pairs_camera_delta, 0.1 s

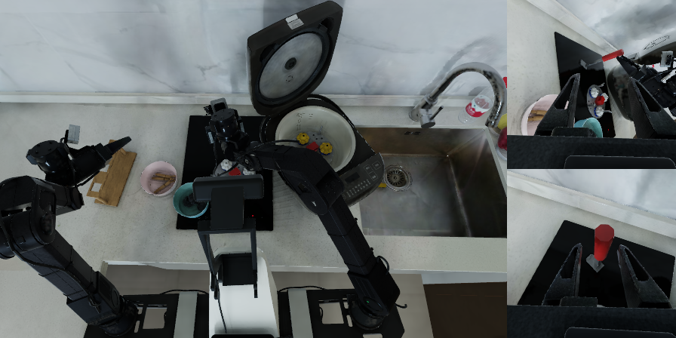R -100 -151 874, -27 -55 79, 95 -31 11, 40. L -361 -75 794, 64 -57 52, 54 -15 -83, 51. Camera 1116, -1 -39 -92

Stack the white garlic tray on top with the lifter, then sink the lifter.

R: position x=-3 y=-17 z=+19 rotation rx=+0.5 ry=-0.5 rz=+0.5 grip=-1 | L: position x=+0 y=+0 z=+0 rotation rx=-0.1 ry=+0.0 rz=+0.0 grip=-1
